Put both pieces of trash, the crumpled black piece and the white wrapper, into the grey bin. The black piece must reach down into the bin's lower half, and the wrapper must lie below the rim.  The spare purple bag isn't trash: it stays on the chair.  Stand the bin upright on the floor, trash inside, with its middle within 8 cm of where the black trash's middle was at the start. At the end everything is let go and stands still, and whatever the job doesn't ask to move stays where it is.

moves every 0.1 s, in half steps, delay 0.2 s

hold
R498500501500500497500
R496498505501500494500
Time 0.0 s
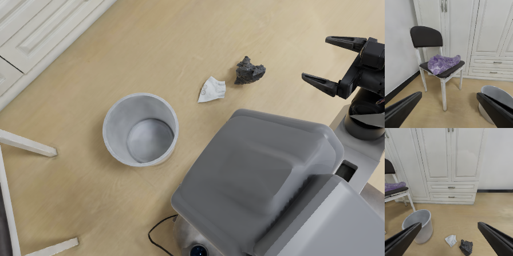C578 R561642318425542551557502582089 L462640182422538550554501584090

R491498509501500492500
R488500511499498488500
R483498515499498486500
R480500517501496484500
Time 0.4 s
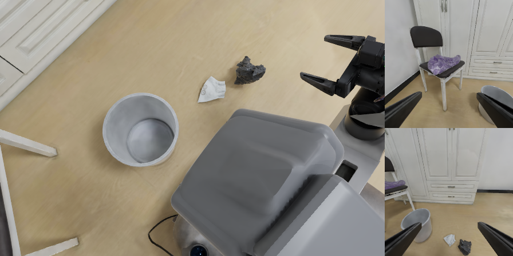C578 R560642319426544551557499582089 L462640182422538550554501584090

R477502522500498483500
R473506524499496481500
R472510530499498478500
R468516531498496477500
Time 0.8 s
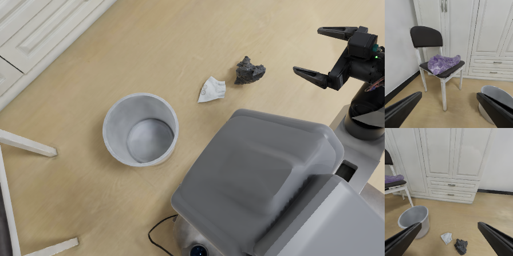C578 R557641322429549551554492584089 L462640182422538550554501584090

R464522536497494475500
R462528540497492475500
R469538550497500472500
R468548551496498471500
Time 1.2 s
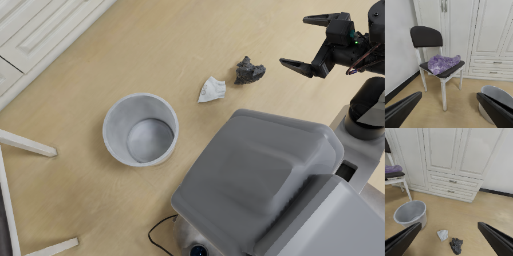C578 R549643329434558548548483586089 L462640182422538550554501584090

R465556548494494472500
R468566551493494473500
R472576550493494473500
R478586551492494471500
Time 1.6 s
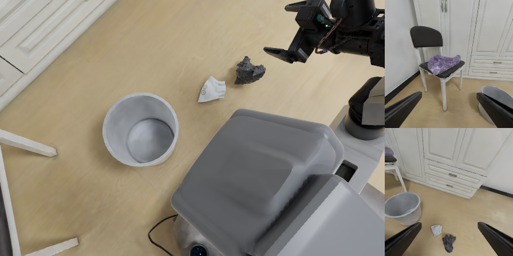C578 R543649338441566547543476587089 L462640182422538550554501584090

R484594549490492473500
R490602547488492474500
R500610544488494474500
R507616540489494475500
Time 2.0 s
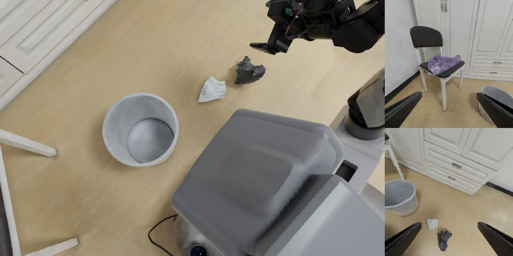C578 R538664349450576542532472590089 L462640182422538550554501584090

R514620532488494477500
R521624525488494477500
R529624519486494478500
R534624512487494479500
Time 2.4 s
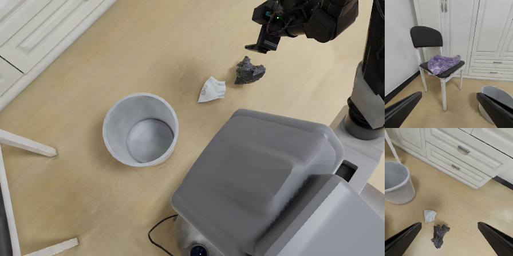C578 R539683357459583537523471593089 L462640182422538550554501584090

R539620506487494482500
R542616497487494482500
R547610490487494482500
R547604486487494485500
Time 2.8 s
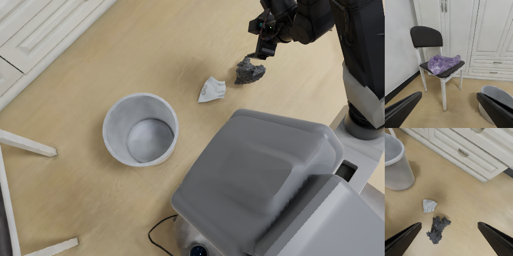C578 R544703359466589530515473595089 L462640182422538550554501584090

R547596483488496487500
R547586480489496488500
R543576478490496490500
R541566478491498491500
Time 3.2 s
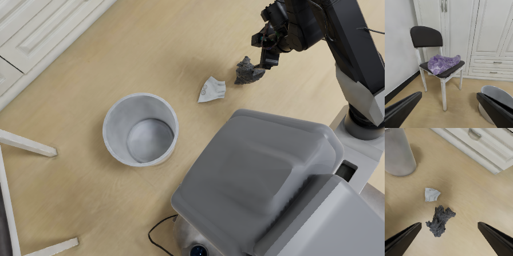C578 R551719358472593524509477597089 L462640182422538550554501584090

R533556478492498493500
R529546479492498493500
R521534485494498495500
R513522491
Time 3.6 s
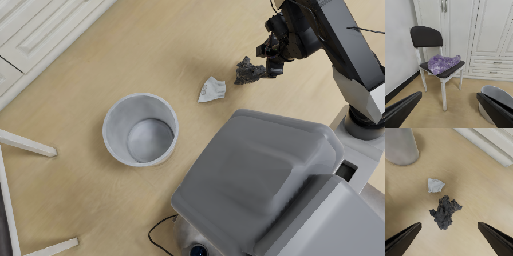C578 R557729355475595520506481598089 L462640182422538550554501584090

R506510495
R503506498
R500504497
R500504497
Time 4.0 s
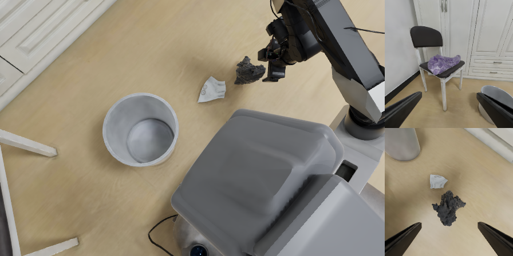C578 R559731354476595519506482598089 L462640182422538550554501584090

hold
R500504497
hold
hold
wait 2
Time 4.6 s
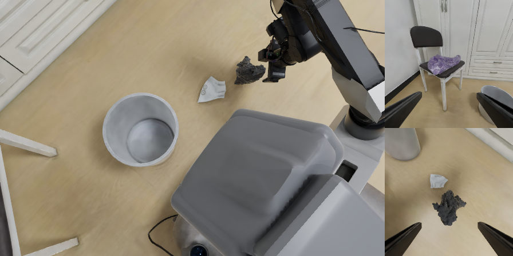C578 R559731353477595518505482598089 L462640182422538550554501584090

R494522505
R480570517500498500500
R471612518
R478604504499496498500
R493560490
R503524488
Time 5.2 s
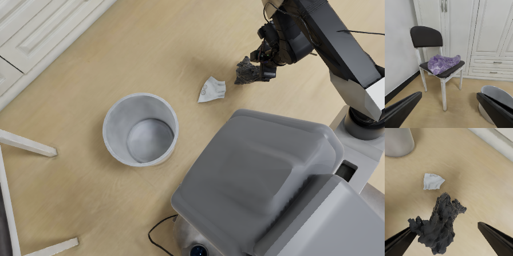C578 R553746359474594520504480598089 L462640182422538550554501584090

R504506495
hold
hold
hold
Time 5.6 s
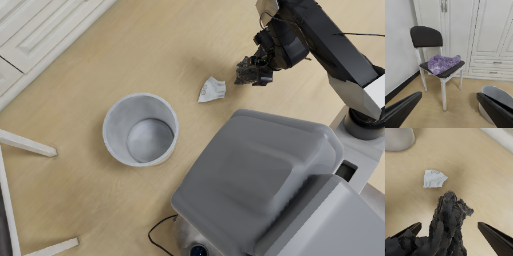C578 R554749357475595519503481598089 L462640182422538550554501584090

R502500499499502498460
R502500499499502498460
R500500500500500500460
R498498501500500500460
R498498501500500500460
